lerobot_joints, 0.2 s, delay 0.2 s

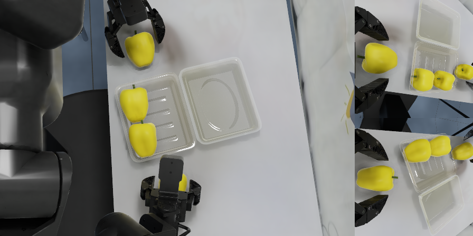R joints 23 -39 21 -115 23 26 50, 216 -150 56, 9 49 -87, 98 -19 0, 83. L joints 37 52 -17 -119 -7 23 -31, 165 201 56, 16 -48 -86, -95 -31 0, 91. Camera 212 -348 1347, 2 27 -96, 100 -9 0
{"right_j1.pos": 23.0, "right_j2.pos": -38.5, "right_j3.pos": 21.3, "right_j4.pos": -115.4, "right_j5.pos": 22.7, "right_j6.pos": 25.6, "right_j7.pos": 50.1, "right_grip.pos": 79, "left_j1.pos": 36.9, "left_j2.pos": 52.0, "left_j3.pos": -16.9, "left_j4.pos": -119.5, "left_j5.pos": -6.8, "left_j6.pos": 23.4, "left_j7.pos": -31.3, "left_grip.pos": 87}

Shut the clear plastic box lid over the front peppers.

{"right_j1.pos": 23.0, "right_j2.pos": -38.7, "right_j3.pos": 20.9, "right_j4.pos": -115.4, "right_j5.pos": 22.2, "right_j6.pos": 25.3, "right_j7.pos": 50.5, "right_grip.pos": 81, "left_j1.pos": 37.2, "left_j2.pos": 52.1, "left_j3.pos": -16.7, "left_j4.pos": -119.6, "left_j5.pos": -6.7, "left_j6.pos": 23.4, "left_j7.pos": -31.3, "left_grip.pos": 88}
